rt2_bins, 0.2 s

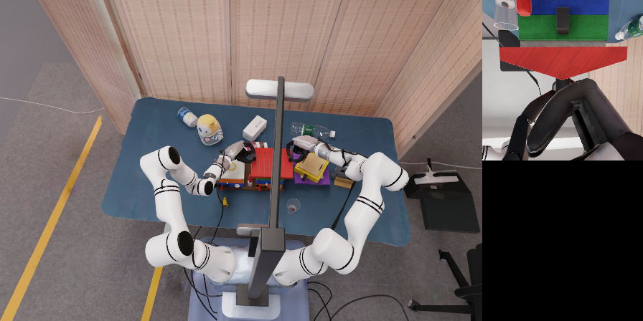R 457 -158 209, -35 61 -71, 87 49 0, 18, tips -16 95 118, -32 111 145, -32 73 91, -46 74 76, -62 80 65. L 457 -4 209, -1 -97 -26, 100 -1 0, 17, tips 15 92 113, 41 111 145, 35 74 84, 48 75 70, 64 78 60. Camera -183 38 1301, 49 1 -87, 4 -100 1

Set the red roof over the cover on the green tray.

0 128 129 123 129 128 128 255 128 128 128 128 128 128 128 128 128 128 128 128 128 128 128 128 129 124 127 127 128 255 128 128 128 128 128 128 128 128 128 128 128 128 128 128 128
